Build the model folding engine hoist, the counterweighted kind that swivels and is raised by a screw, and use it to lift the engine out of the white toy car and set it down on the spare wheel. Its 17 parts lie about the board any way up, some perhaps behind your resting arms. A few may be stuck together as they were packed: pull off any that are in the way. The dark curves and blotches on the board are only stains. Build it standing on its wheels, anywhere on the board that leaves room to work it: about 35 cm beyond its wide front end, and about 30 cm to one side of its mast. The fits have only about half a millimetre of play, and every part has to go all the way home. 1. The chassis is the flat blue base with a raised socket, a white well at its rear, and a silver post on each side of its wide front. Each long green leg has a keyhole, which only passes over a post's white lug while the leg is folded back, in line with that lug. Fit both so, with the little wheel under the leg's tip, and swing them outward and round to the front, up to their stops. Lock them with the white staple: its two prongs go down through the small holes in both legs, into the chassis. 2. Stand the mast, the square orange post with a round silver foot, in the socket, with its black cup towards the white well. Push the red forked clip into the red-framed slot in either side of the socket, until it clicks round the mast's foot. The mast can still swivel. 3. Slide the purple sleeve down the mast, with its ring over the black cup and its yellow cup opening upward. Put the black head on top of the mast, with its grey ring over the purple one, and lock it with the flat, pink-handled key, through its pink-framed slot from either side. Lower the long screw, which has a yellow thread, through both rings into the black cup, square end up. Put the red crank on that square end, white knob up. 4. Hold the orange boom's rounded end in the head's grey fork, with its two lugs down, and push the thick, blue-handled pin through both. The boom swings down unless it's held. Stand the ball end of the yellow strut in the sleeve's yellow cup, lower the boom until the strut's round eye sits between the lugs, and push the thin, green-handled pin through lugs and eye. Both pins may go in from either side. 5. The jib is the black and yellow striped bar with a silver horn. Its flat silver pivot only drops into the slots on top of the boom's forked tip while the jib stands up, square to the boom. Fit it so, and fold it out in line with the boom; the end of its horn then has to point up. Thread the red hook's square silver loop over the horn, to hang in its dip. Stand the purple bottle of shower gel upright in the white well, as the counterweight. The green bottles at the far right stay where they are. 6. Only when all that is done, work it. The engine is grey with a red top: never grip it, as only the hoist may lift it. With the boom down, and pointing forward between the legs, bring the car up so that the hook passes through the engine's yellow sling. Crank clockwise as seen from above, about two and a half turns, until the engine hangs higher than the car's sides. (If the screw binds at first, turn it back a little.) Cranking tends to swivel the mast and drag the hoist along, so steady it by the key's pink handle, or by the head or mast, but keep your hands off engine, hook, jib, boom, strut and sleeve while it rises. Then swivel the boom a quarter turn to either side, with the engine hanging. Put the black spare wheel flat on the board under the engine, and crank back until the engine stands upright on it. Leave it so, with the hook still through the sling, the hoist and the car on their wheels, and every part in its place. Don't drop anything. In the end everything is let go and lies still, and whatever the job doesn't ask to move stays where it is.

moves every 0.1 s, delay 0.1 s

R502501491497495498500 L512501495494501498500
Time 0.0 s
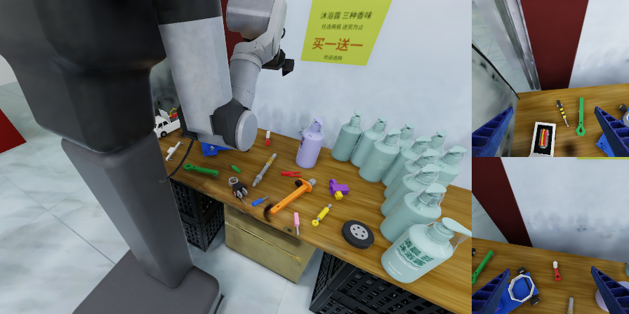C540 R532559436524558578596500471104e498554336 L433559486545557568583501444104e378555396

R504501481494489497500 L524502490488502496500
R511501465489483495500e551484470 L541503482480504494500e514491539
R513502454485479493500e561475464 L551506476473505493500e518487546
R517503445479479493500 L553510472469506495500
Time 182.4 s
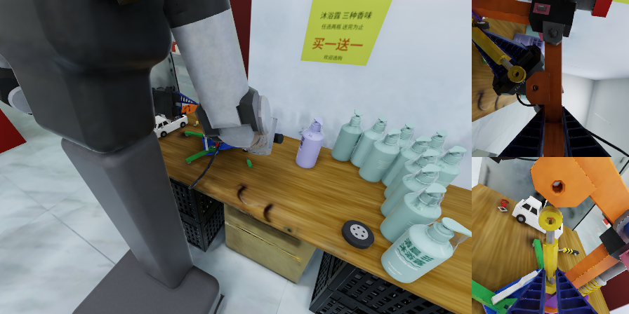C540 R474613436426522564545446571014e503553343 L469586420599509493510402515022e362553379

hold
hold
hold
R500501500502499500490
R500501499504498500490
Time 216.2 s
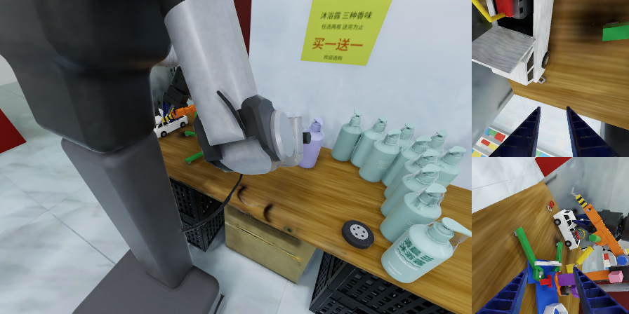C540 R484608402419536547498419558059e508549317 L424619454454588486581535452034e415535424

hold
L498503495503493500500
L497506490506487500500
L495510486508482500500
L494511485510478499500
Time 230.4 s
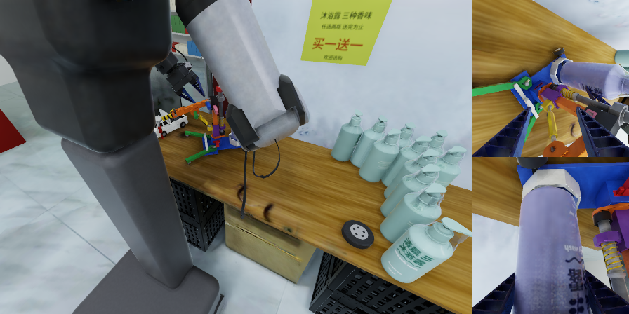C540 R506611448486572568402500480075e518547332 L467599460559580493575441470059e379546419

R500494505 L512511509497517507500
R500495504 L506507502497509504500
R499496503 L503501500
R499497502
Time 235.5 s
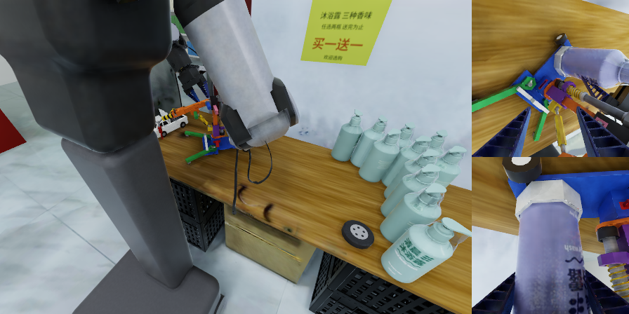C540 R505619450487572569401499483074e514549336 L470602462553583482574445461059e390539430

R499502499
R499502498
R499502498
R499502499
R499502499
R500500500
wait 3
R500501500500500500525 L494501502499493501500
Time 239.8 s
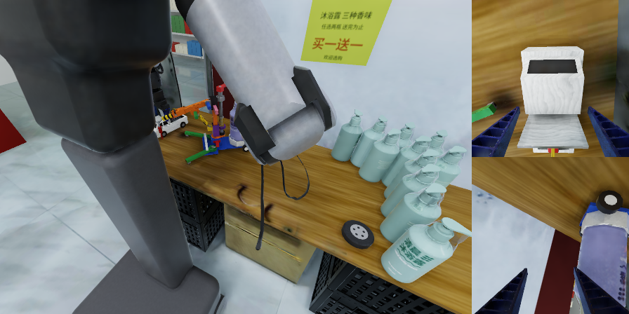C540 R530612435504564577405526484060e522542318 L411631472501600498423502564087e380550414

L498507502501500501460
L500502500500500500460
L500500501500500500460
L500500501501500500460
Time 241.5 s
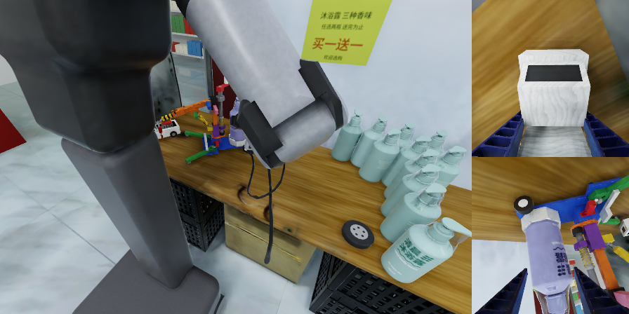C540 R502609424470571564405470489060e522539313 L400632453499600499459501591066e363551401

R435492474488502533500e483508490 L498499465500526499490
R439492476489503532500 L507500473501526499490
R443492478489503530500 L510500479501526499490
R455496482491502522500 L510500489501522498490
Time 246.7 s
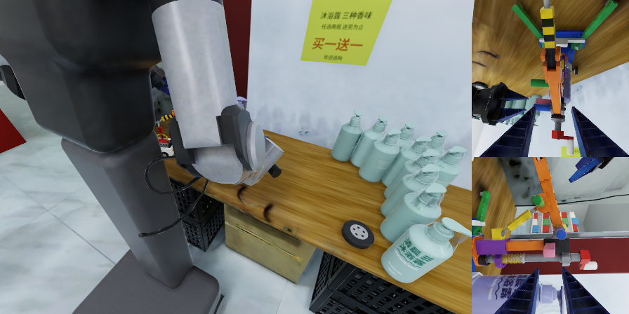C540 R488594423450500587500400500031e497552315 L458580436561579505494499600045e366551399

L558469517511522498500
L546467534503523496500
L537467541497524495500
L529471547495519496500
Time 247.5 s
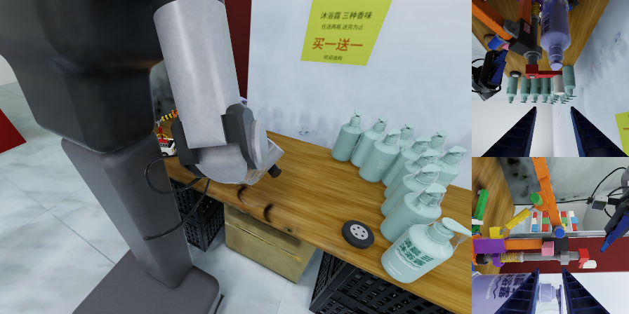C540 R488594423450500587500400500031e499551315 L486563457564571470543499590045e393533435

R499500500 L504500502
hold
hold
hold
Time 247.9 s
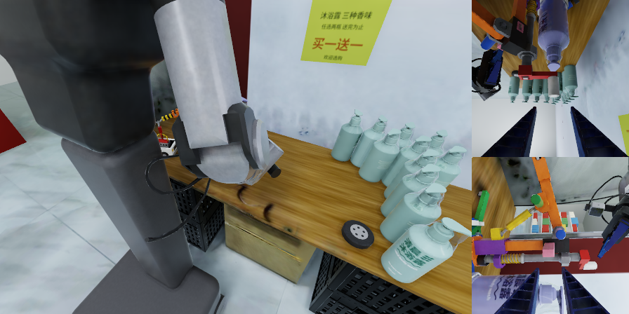C540 R488594423451500587500400500031e499551315 L487563458564570469544500590045e395531437

hold
hold
hold
R496502507502500501500 L505507498
R492503514504499501500 L510514495
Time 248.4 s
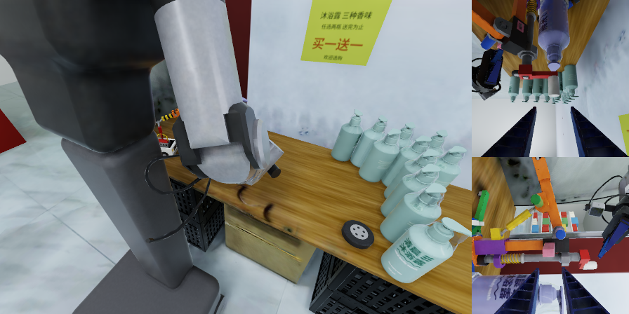C540 R488594424450499587500400499031e499552317 L487564457564570469544500590045e396531436

R488502521503499501500 L514519493
R487501523 L516520492
R488501519 L513517493
R491501513 L510513495
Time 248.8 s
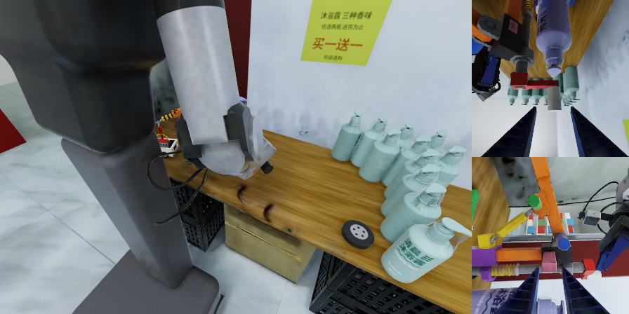C540 R483594432450496586501400496031e497553324 L494571454564570469544500590045e399532435

R496501506500500501494 L505507499500499500494
R498501502500500501494 L501503500500500500494
R500501500500500500488e504499499 L500501501500500500488e497498503
R500500501500500500488e504499499 L500501501500499500488
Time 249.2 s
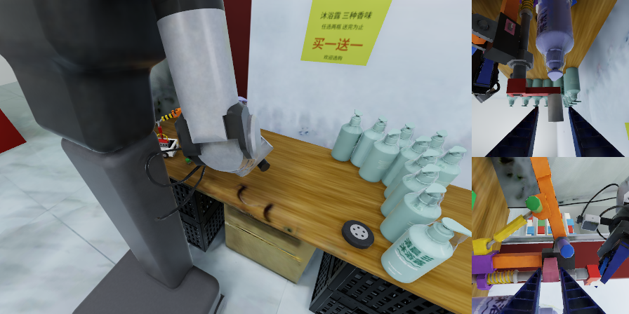C540 R482594434450495586501400496021e497554325 L495573453564570468545500590035e400533434

R499501500499500500488 L500500502501499500488
R499500500500500500490 L500499501501500500488
R500500500500500500494 L499500501500500500488
R500500500500500501494 L500501500500500500488
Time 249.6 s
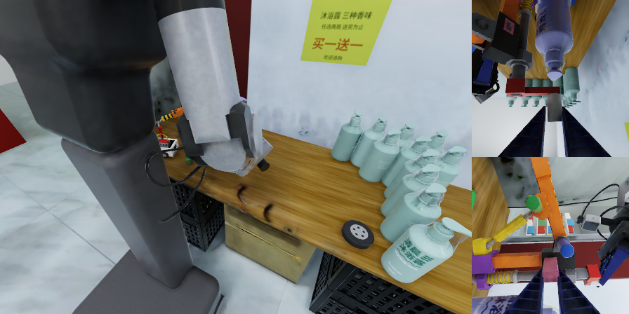C540 R482595434450496586501400496018e498554325 L495573454564570469544499590017e399532434

R500500500500500500494 L500500500500500500490
R500500500500500500504 L500500500500500500494
L500500500500500500494
L500500500500500500494
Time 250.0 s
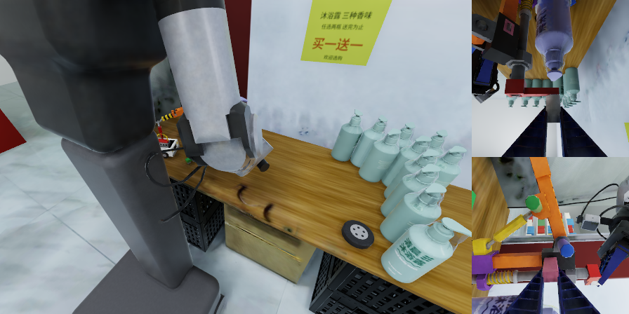C540 R482595434450496586501400496018e498554325 L495573454564570469544499590017e399532434

L500500500500500500504
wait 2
R500500501 L504500497
R499500502 L508501494
L511501486
L513501481
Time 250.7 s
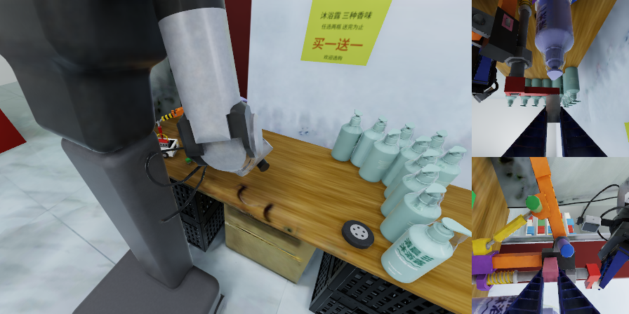C540 R482594434450496586501400496018e498554325 L497573452564570469543499590017e400533433

L509501476
L505501475
Re506498499 L499501476e487508496
Re507498499 L494501476e483507498
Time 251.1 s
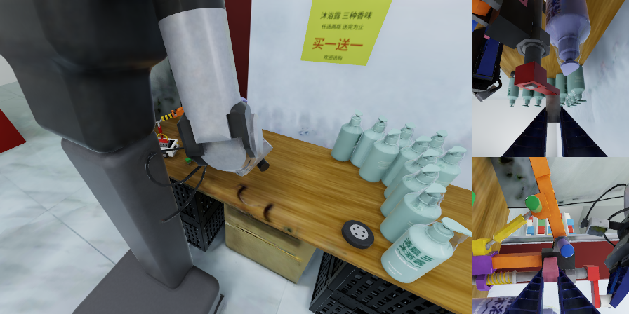C540 R482594435450496587502400496018e498554326 L500573442564570469544500590017e398537430

L488501480
L485500480
L481500485
L478501489
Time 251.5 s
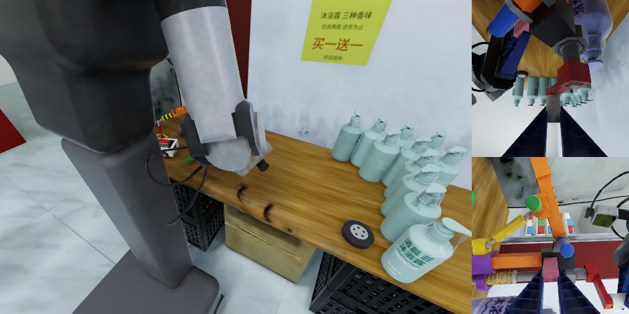C540 R482594434450496586501400496018e499553326 L493573434564570469544499590017e390540428

L476501495
L474501499
L476501506
L477501511
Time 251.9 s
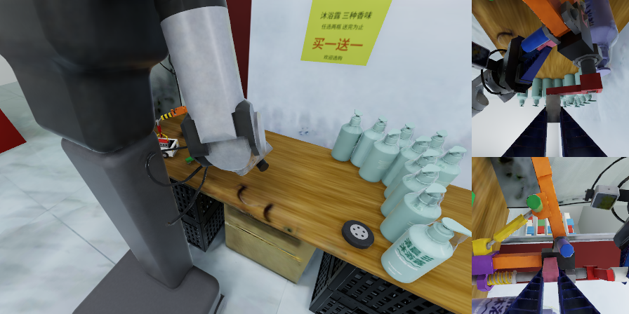C540 R482594435450496586502400496018e500553326 L484573435564570469544499590017e383541427

Re507498498 L481501517
Re508498498 L484501520
L490501523
L494501526
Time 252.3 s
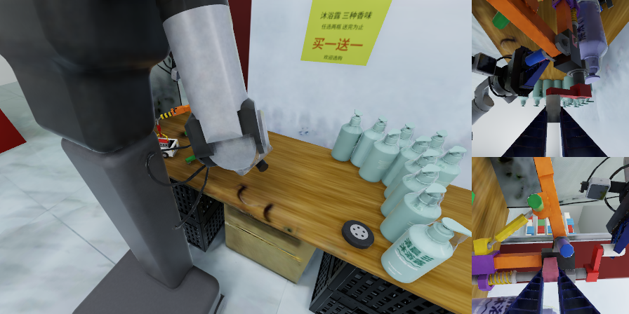C540 R482594435450496587502400496018e501553326 L479573441564570468545500589017e380540429

L501501527
L505501527
L511501523
L516501519
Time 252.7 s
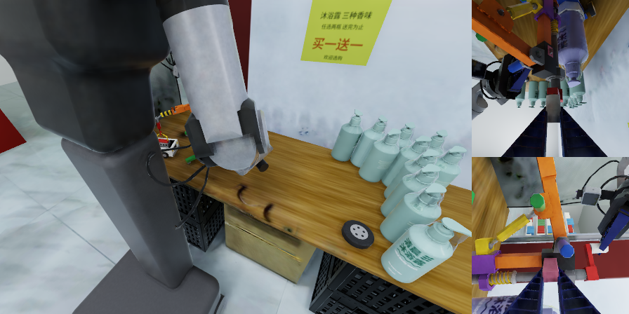C540 R482594435450496587501400496018e501553326 L481573452564570469544499590017e385535433

L520501513
L523500509
L524500502
L525500498
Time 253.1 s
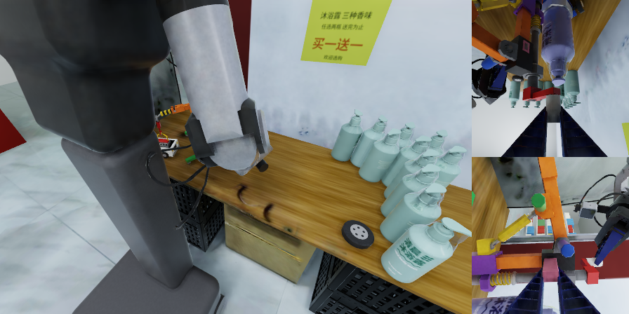C540 R482594434450496586502400496018e501553325 L488573456564570470543499590017e392532436

L524501491
L523501487
L519500481
Re507498499 L515500478
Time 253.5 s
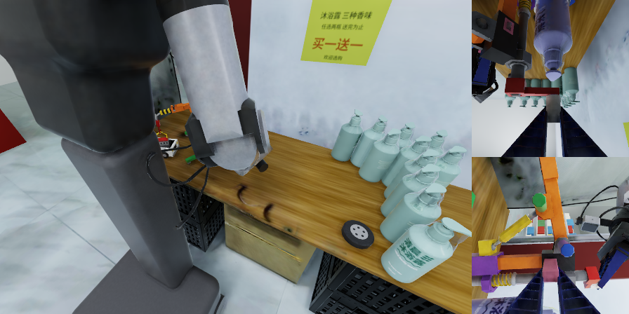C540 R481594434450496586502400496018e501553325 L497573452564570470543499590017e398532435

Re507498499 L510500475
L506500473
R502500501 L499501473
R503500501 L494501473
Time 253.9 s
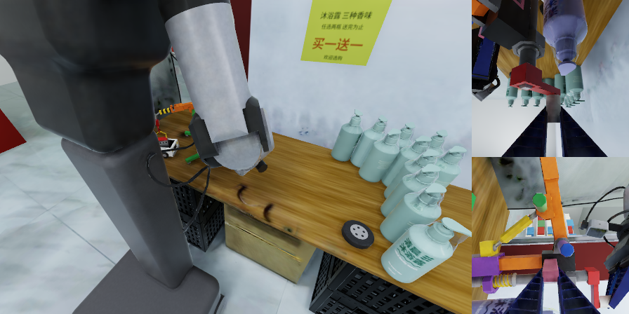C540 R481594434449496586502400496018e502553325 L499573442565570470543499590017e398535432

R503500501 L495501483
R503500501 L498501493
R504500501 L499501498
R504500501 L499501498
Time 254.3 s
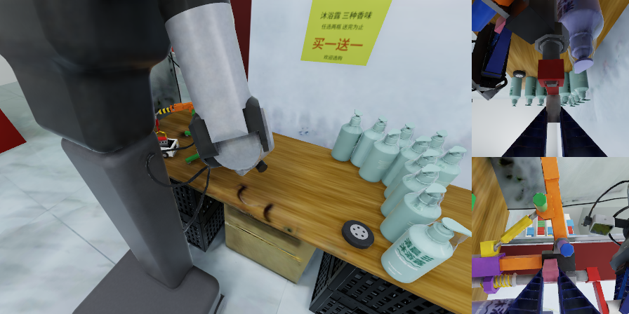C540 R481594434449496586502400496018e502553325 L499573439565570470543499590017e395538430

R503500501 L499501498
R503500501 L499501498
R503500501 L499501499
R503500501
R504500501
R504500501 L493501492
R503500501 L486501485
R503500501 L480501486
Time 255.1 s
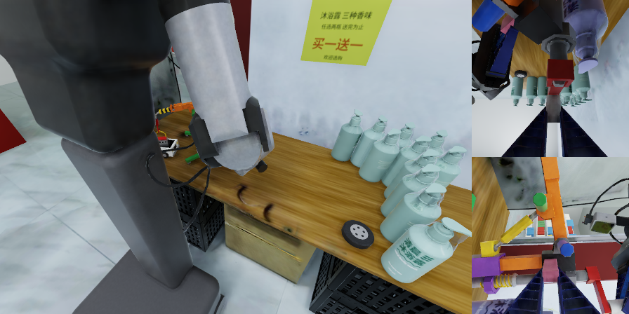C540 R481594434449496586502400496018e502553325 L496573436565570469544499590017e393539429

R503500501 L478501490
R504500501 L476501497
R504500501 L475501502
R504500501 L476501510
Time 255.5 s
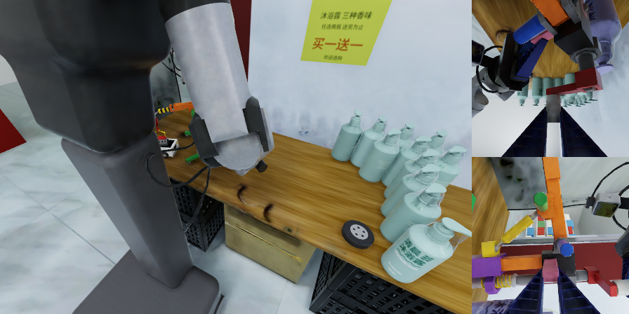C540 R481594434449496586502400496018e502553325 L487573433564570468545499589017e385541427

R504500501 L477501514
R503500501 L481501520
R503500500 L484501524
R503501500 L490501528
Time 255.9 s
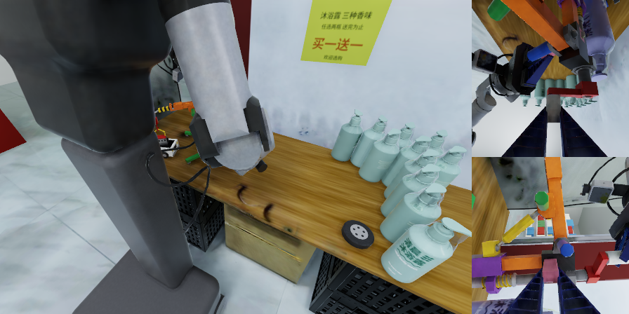C540 R481594434449496586502400496018e503552325 L480573437564569467546500589017e380540428

R502501500 L494501531
L501501531
L506501531
L512500527
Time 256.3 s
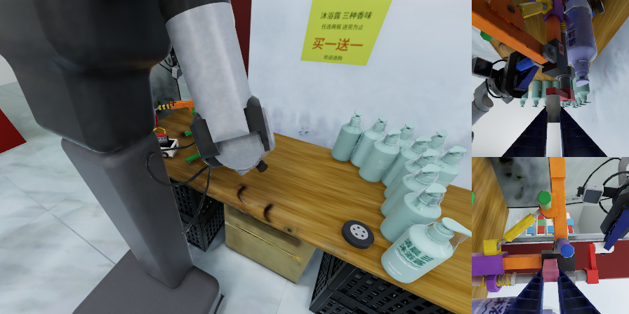C540 R482594435450496586502400496018e503552326 L479573448564570468545500589017e383537432

L516500524
L520500518
L523500513
L526500506
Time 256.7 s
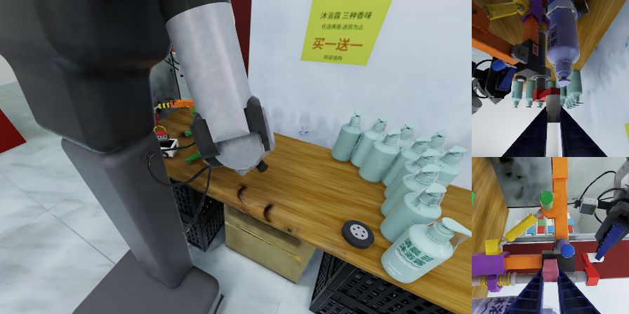C540 R482594434450496586502400496018e503552326 L487573455564570469544500590017e391533435

L527500501
L525499494
Re505498499 L523499489
Re505498499 L519499484
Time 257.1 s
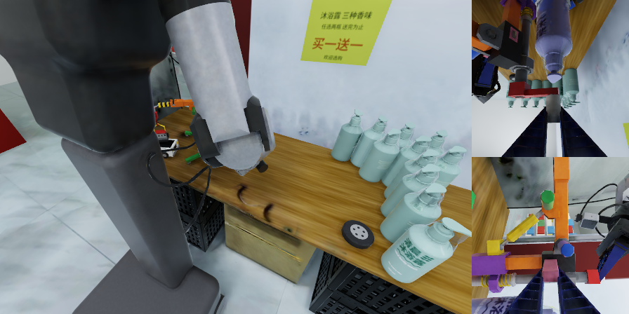C540 R482595434450496586502400496018e503552325 L495573453564570470544499590017e397532436

L516500480
L511500477
R501500502 L506500475
R502499502 L499500475
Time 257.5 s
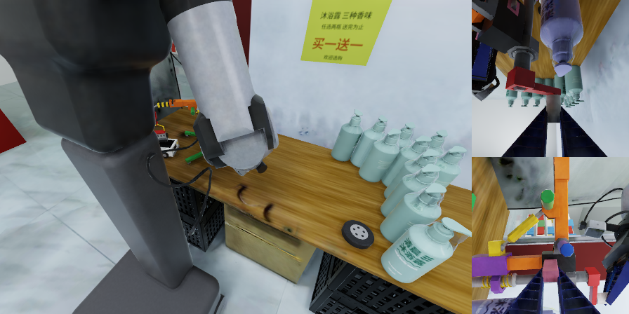C540 R481595434449496586502400496018e504552325 L500573445564570470544499590017e398534433

R502499502 L495500475
R502500502 L489501479
R502500501 L484501482
R502500501 L480501487
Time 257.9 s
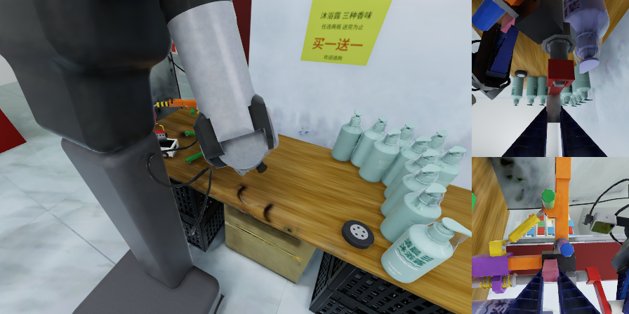C540 R481595434449496586501400496018e504552325 L496573435565570469544499590017e393539429

R503500502 L477501491
R503500502 L475500498
R503500501 L475501503
R502500501 L480501507
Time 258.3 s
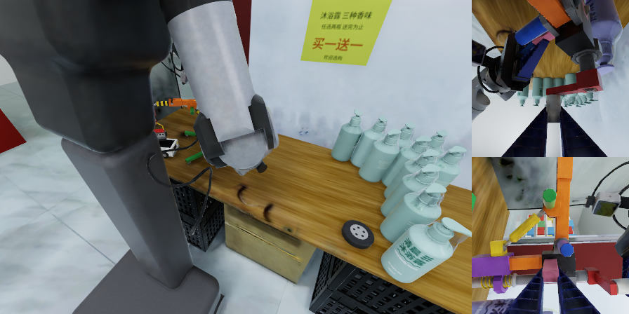C540 R481595434449496586501400496018e504552326 L487573432564570468545500589017e385541427

R502500501 L485501509
R502500501 L492501507
R503500501 L497501505
R502500501 L499500504
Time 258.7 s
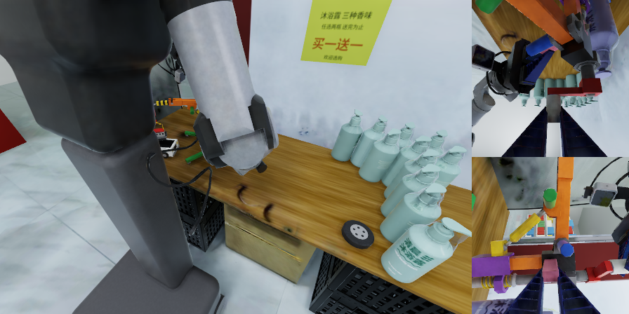C540 R481594434449496586501400496018e504552326 L484573434564570468545500589017e381542427

R502500501 L499500504
R502500501 L499501504
R502500501 L499501504
R502500501 L499500504
R502500501 L500500503
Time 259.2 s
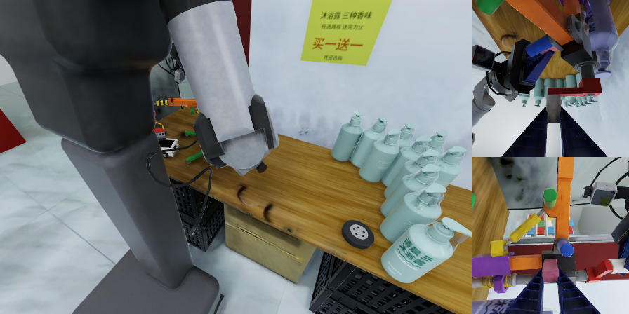C540 R481594434449496586502400496018e504552326 L484573434564570468545500590017e381542427

L500500502
hold
hold
R502500500500501500514 L500500502500499500514
R501500500500500500514 L500500501500500500514
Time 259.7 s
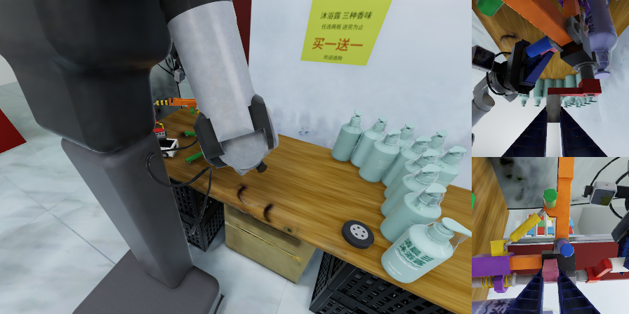C540 R482594435450496587501400496022e504552326 L483573435564570469544499590020e381541427

R499499500500500500509 L501499499499500500509
R498500499 L502498498
R498499499 L502498497
R498500499 L501499498
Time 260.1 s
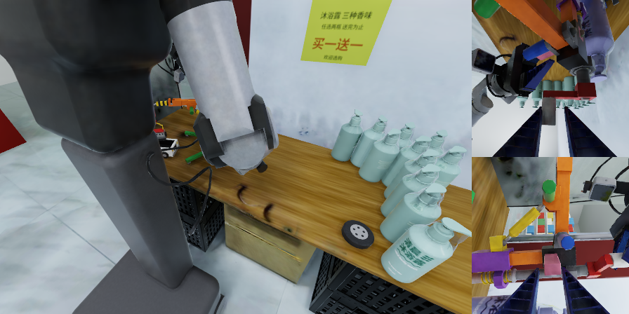C540 R482594435450496587501400496030e504552325 L483573435564571469543500590029e382541428

R504500489 L502487498
R511501479 L504475497
R514502476 L503469503504504501500
R514501479 L499472509507507504500
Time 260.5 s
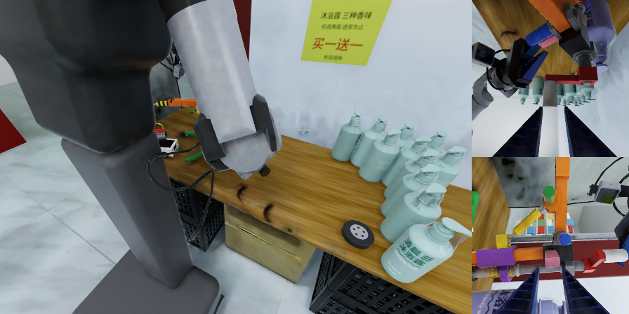C540 R485595428450496586502400496030e506550321 L484566434562571468546500589029e384537431

R508495477501494493500 L490482526514514510521
R504489474503489487500 L482494539520522516521
R493481478505482480500 L478499546523524519521
R482477483506477474500 L478499546523525519511
